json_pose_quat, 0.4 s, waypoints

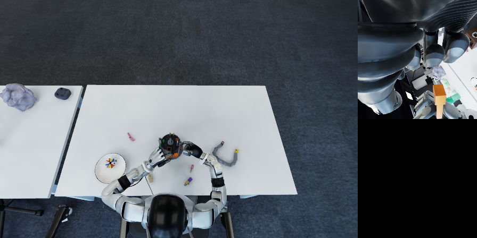R 294 -39 253, -13 63 76, 82 50 -27, 25, tips -40 75 129, -38 113 129, -32 75 77, -47 78 73, -57 81 60. L 257 11 228, 17 -94 -29, 40 -20 89, 7, tips 15 85 127, 12 105 126, 14 81 76, 29 84 75, 42 84 66. Camera -6 -28 1121, 48 2 -88, 8 -100 2
{"right": {"position": [0.294, -0.039, 0.253], "rotation": [0.840, -0.269, -0.212, -0.421], "gripper": 0.025, "thumb": [-0.040, 0.075, 0.129], "index": [-0.038, 0.113, 0.129], "middle": [-0.032, 0.075, 0.077], "ring": [-0.047, 0.078, 0.073], "little": [-0.057, 0.081, 0.060]}, "left": {"position": [0.257, 0.011, 0.228], "rotation": [0.593, 0.774, 0.216, -0.054], "gripper": 0.007, "thumb": [0.015, 0.085, 0.127], "index": [0.012, 0.105, 0.126], "middle": [0.014, 0.081, 0.076], "ring": [0.029, 0.084, 0.075], "little": [0.042, 0.084, 0.066]}}

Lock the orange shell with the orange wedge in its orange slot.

{"right": {"position": [0.290, -0.040, 0.238], "rotation": [0.876, -0.153, -0.037, -0.457], "gripper": 0.029}, "left": {"position": [0.257, 0.010, 0.229], "rotation": [0.592, 0.775, 0.216, -0.054], "gripper": 0.000, "thumb": [0.015, 0.085, 0.128], "index": [0.012, 0.106, 0.126]}}
